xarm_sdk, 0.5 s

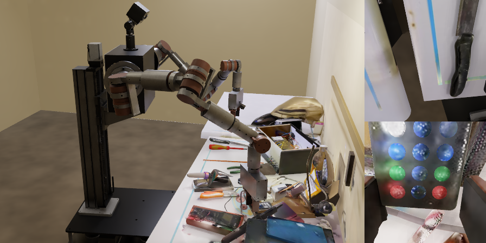R 653 -556 45, 3 1 -100, 37 -93 1, 44. L 594 194 142, -1 -1 -100, -29 -96 1, 72. Base. Camera 531 -1906 869, -10 93 -34, 99 11 0
right.set_servo_cartesian([653.4, -555.9, 45.4, 179.7, -1.7, 21.8])
right.set_gripper_position(516)
left.set_servo_cartesian([594.1, 194.1, 142.4, 179.5, 0.4, -16.6])
left.set_gripper_position(848)
base.move(0.0, 0.0, 0.0)

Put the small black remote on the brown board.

right.set_servo_cartesian([653.7, -556.0, 37.7, 179.7, -1.7, 21.8])
right.set_gripper_position(693)
left.set_servo_cartesian([594.1, 193.8, 142.5, 179.4, 0.4, -16.7])
left.set_gripper_position(850)
